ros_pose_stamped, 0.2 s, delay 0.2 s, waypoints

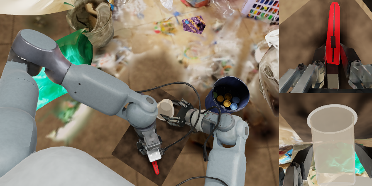R 381 42 187, 0 74 -68, -100 0 0, 64. L 195 -13 156, -26 -35 -90, -79 61 -1, 21. Camera 122 0 1187, 24 16 -96, 54 -84 0
right_pose: {position: {x: 0.3812, y: 0.0422, z: 0.1870}, orientation: {x: -0.647, y: 0.648, z: 0.284, w: 0.283}}
right_gripper: {position: 0.0638}
left_pose: {position: {x: 0.1953, y: -0.0133, z: 0.1555}, orientation: {x: 0.431, y: -0.875, z: 0.101, w: 0.199}}
left_gripper: {position: 0.0214}

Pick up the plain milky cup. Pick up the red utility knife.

right_pose: {position: {x: 0.3810, y: 0.0413, z: 0.1879}, orientation: {x: -0.647, y: 0.649, z: 0.283, w: 0.284}}
right_gripper: {position: 0.0637}
left_pose: {position: {x: 0.1948, y: -0.0141, z: 0.1558}, orientation: {x: 0.427, y: -0.876, z: 0.100, w: 0.200}}
left_gripper: {position: 0.0000}
